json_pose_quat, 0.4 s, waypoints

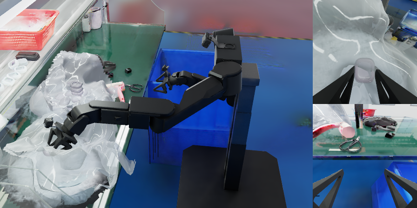R 368 -227 4, 92 0 -39, 1 -100 1, 99. L 642 612 202, 59 47 -65, 64 -77 3, 46. Camera 103 1563 1107, 12 -82 -56, -99 -15 0
{"right": {"position": [0.368, -0.227, 0.004], "rotation": [0.004, 0.832, 0.006, 0.554], "gripper": 0.099}, "left": {"position": [0.642, 0.612, 0.202], "rotation": [0.131, -0.852, -0.315, -0.398], "gripper": 0.046}}

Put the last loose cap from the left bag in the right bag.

{"right": {"gripper": 0.100}, "left": {"position": [0.655, 0.485, 0.292], "rotation": [0.059, -0.900, -0.193, -0.387], "gripper": 0.043}}
